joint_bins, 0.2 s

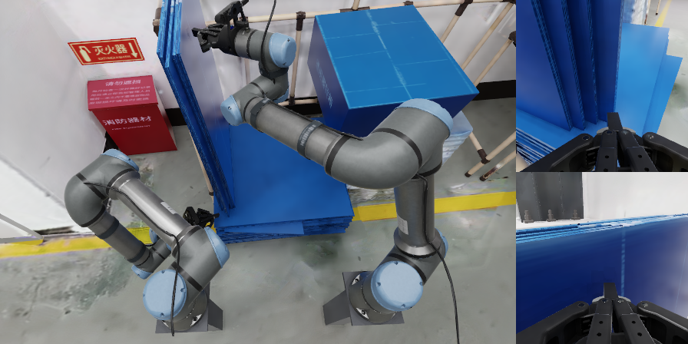R joints -48 -118 -76 4 103 -3, 681 215 1153, 56 81 -16, 82 -57 0, 0. L joints -41 -173 -123 -12 31 130, 434 261 344, 44 -79 -42, -87 -49 1, 0. Camera -128 45 1677, 52 0 -86, -3 -100 -2

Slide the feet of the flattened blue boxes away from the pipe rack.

128 128 128 128 128 128 0 122 124 157 112 125 119 0
